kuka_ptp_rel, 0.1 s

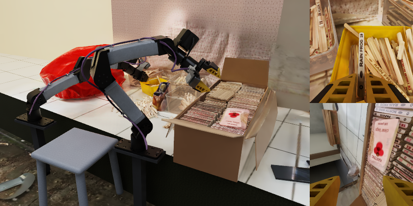R joints -43 55 63 -48 33 114, 133 -549 306, 9 -84 -54, -7 53 -84, 56. L joints -22 163 153 -24 3 2, 663 16 92, 74 -37 -56, -44 -90 0, 8. Camera -809 -776 614, 83 41 -38, 45 -90 0

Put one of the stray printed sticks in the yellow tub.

R: GRIP(56.5)
L: PTP_REL {A1 0.03, A2 0.42, A3 0.69, A4 -0.59, A5 0.08, A6 -0.07}
L: GRIP(0.0)
